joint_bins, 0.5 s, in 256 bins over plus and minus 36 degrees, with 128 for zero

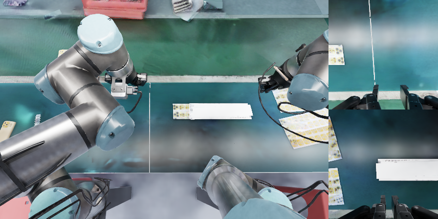R joints 56 -107 127 -118 -85 -34, 404 -391 196, 17 -1 -98, 1 100 -1, 14. L joints 42 -105 122 -116 -81 -46, 403 122 223, 22 0 -97, 1 100 0, 40. Camera 71 -1 760, 40 0 -92, 0 -100 0

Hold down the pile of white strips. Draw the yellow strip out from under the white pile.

135 168 131 102 118 133 0 117 190 106 104 110 114 75
